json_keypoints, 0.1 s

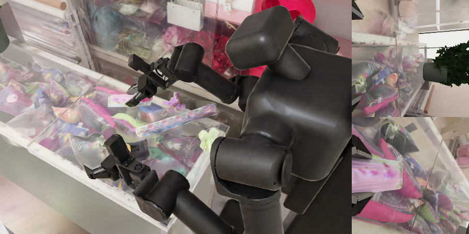R 548 -58 61, 63 39 -67, 53 -85 0, 54. L 465 227 101, 96 -13 -26, -14 -99 0, 107. Camera -37 596 914, 33 -58 -75, -87 -50 0
{"right": {"points": [471.7, -104.9, 140.9, 528.0, -26.6, 60.5, 567.2, -89.4, 60.9]}, "left": {"points": [350.8, 243.6, 132.1, 456.7, 164.8, 100.7, 474.3, 290.2, 100.7]}}

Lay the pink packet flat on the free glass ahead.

{"right": {"points": [491.8, -71.8, 141.8, 559.0, -10.6, 61.8, 576.3, -38.7, 61.5]}}
